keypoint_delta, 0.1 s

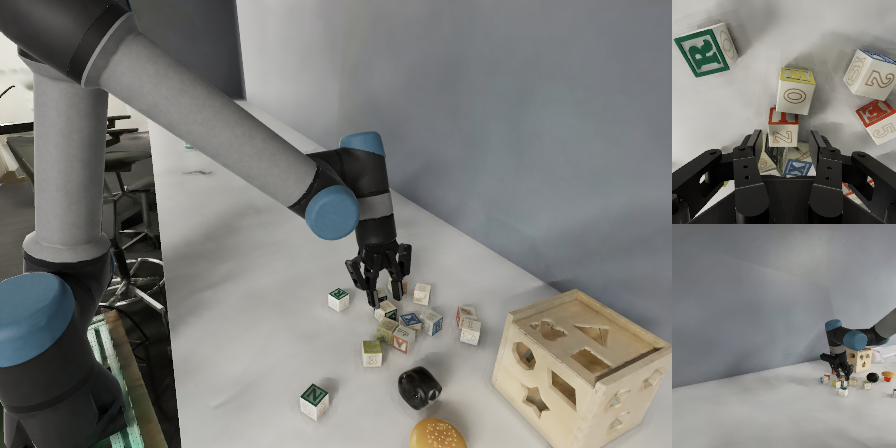R 92 444 581, 17 94 -30, 87 0 49, 43. Camera 495, 0 45 89, 100 0 0

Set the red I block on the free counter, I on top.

R499520499502501503494501498
